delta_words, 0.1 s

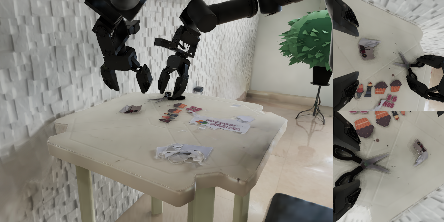R 1 296 992, -33 91 -24, -58 0 81, 73. L -115 234 819, 14 91 40, 95 -1 -32, 82. Camera 305, 0 34 94, 100 0 0

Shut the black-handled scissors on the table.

R right 2 down 2 close 16 L left 1 up 3 near 2 tipaway 0
